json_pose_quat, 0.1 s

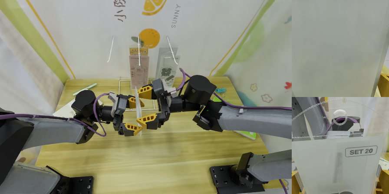R 200 47 248, -2 100 -3, 100 2 -3, 85. L 198 44 185, -13 -99 0, -99 13 0, 82. Camera -13 54 620, 56 -7 -83, -7 -100 3
{"right": {"position": [0.200, 0.047, 0.248], "rotation": [0.505, -0.510, -0.505, -0.479], "gripper": 0.085}, "left": {"position": [0.198, 0.044, 0.185], "rotation": [0.532, 0.466, -0.532, 0.465], "gripper": 0.082}}

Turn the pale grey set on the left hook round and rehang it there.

{"right": {"rotation": [0.505, -0.509, -0.505, -0.480], "gripper": 0.066}, "left": {"rotation": [0.533, 0.467, -0.532, 0.465], "gripper": 0.069}}
